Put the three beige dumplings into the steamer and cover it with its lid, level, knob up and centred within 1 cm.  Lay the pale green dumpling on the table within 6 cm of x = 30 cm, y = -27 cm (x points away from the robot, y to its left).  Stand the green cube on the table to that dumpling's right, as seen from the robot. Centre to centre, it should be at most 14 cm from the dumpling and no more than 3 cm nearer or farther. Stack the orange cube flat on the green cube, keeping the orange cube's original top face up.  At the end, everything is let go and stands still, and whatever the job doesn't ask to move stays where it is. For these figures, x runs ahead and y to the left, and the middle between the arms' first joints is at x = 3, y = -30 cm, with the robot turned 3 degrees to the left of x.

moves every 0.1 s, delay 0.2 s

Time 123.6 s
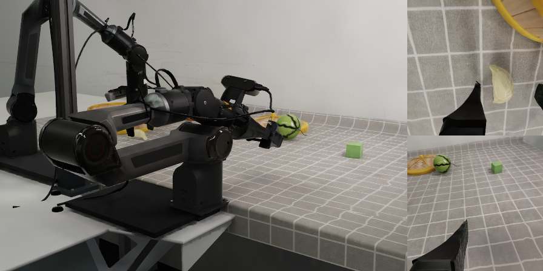C513 R536560513559544568573507432100 L458580616502600509568492573070

L496506498
L495504498
L495503498
L495503498
L495503498
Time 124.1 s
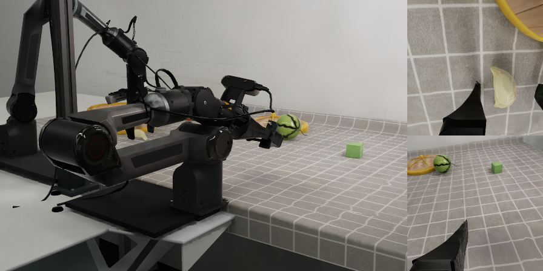C513 R536560513559544568573507432100 L458582616502600509568492573070

L496503499
L497502499
hold
hold
hold
hold
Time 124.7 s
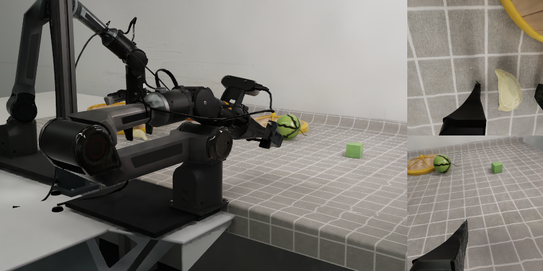C513 R536560513559544568573507432100 L457583616501600509568493573070

L500500500500499500460
L500500500500499500460
L500500500500500500460
L500500500500500500478
L500500500500500500491
L500500500500500500491
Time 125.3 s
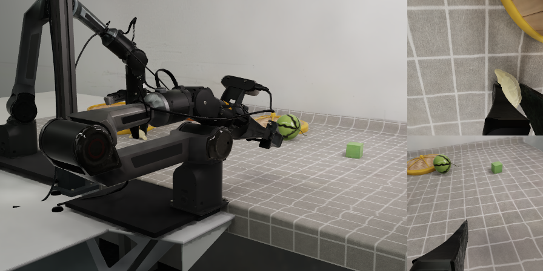C513 R536560513559544568573507432100 L457583616501600509567493574024

L500500500500500500491
hold
L503486497500503500490
L505472493500505500490
L505474494500505500490
L504480495500503499490
L503489496
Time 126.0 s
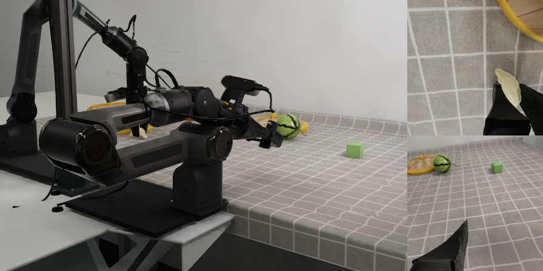C513 R536560513559544568573507432100 L457580615501600509569493572024

L503492496
L503492497
L503492497
L502494497
L502496498
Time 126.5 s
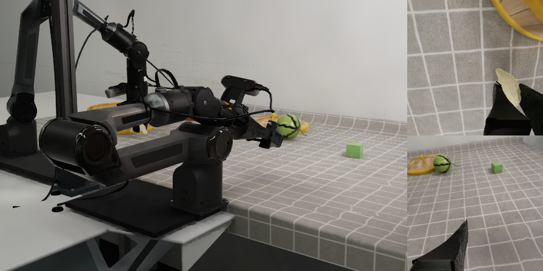C513 R536560513559544568573507432100 L458577615501600509570493571023

L501498499
hold
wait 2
R502485501496500501500 L505499494500504500506
R504471501491500503500 L509499489500507500500
R509465505487499504495 L512499484500510500500
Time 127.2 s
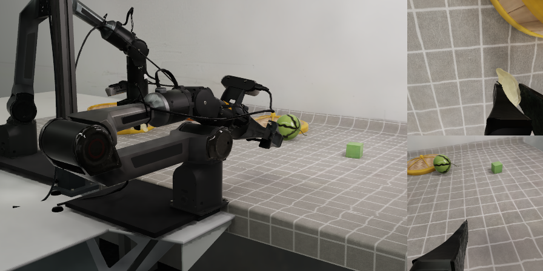C513 R536559513558544568573507432100 L458576614502600509570492571022

R513469509485499505495 L513499483500510500500
R520476515484498506492 L514500482500511501500
R525479519482497506493 L514500482500511501500
R530482523483497506492 L514501482500511501500
R530486526485496507500 L513503482500511502500
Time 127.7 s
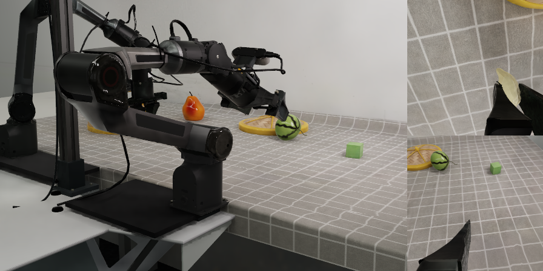C513 R541547517554559560574501432091 L464574608504599509579491560022

R531490526487497506495 L513504482499511502500
R531493525487497506500 L513504482499511502500
R532496525488497506500 L513504482500511502500
R532498525489497506500 L513505481500511502500
R533500524489496506495 L513505482500511502500
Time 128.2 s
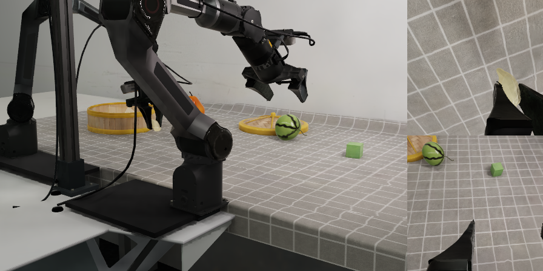C513 R553541528546574549577495436082 L470573600506599508588491547022

R533501524490496506495 L513505482500511502500
R532503524490496506494 L513505482500510502500
R532505524490496506500 L513506482500510502500
R532507523491496507500 L513506482500510502500
R533508522491496507500 L513507482500510502500
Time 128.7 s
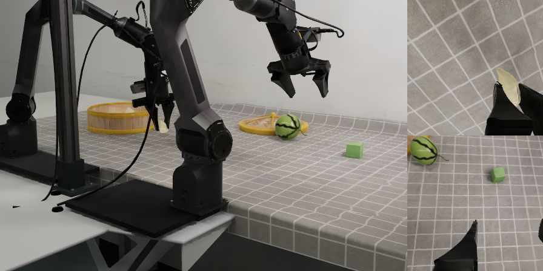C513 R567542539537584540580493441075 L477572592507599508594490533022

R533511521491496507495 L513510483500509502500
R532512520491496507495 L512513484500509502500
R532514519491496508494 L511516485500508502500
R531516518492496508500 L511517486500508502500
R520512511494497506500 L508514491500505501500
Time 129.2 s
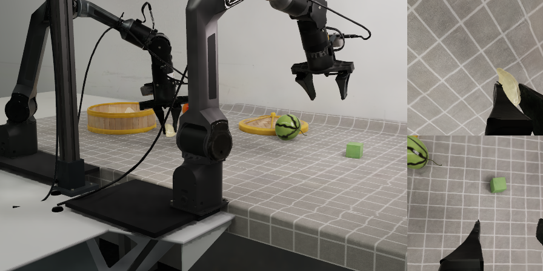C513 R581546550528591531584493446069 L482574585508599507598491520022

R517512508495497505500 L506513495500503500500
R517512508495497505500 L504514498
R518513508495497505500 L505514498
R512510505496498504500 L503513499
R508510502497498504495 L501513499500501501500
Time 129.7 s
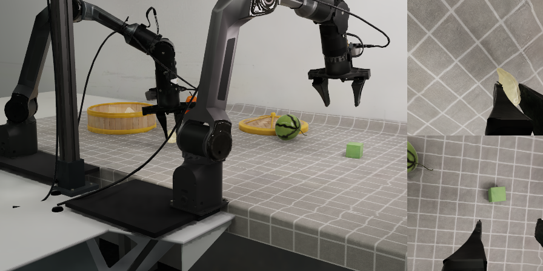C513 R590551556520595525586495449067 L484577582507600506599493515021

R506509501497498503495 L500513500
R506510501498498503500 L500514500
R506509501498498503500 L500513500
R505509500498499503500 L500512500
R505508500498499502500 L500512500
